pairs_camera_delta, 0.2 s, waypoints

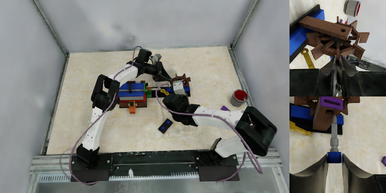R 202 16 978, 22 -53 82, 91 -18 -36, 25. L 139 -98 1037, 94 18 30, 35 -51 -79, 5. Camera 963, -4 -51 -86

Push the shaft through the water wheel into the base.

R: position x=-8 y=-10 z=+4 rotation rx=+0.5 ry=-2.1 rz=-1.0 grip=-10 | L: position x=+1 y=-7 z=-14 rotation rx=+0.5 ry=+0.8 rz=-0.5 grip=-5
